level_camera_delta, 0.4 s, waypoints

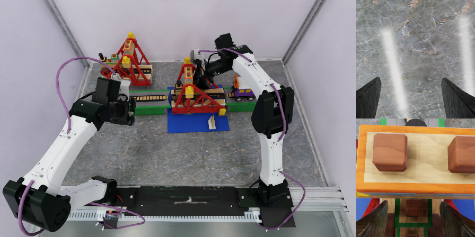R 47 676 555, -86 50 -1, -2 -1 100, 47. L -226 669 381, 11 82 56, 98 0 -19, 54. Camera 850, -3 87 49, 100 3 0

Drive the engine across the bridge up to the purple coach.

R500504500499500500470 L500500500500500500501
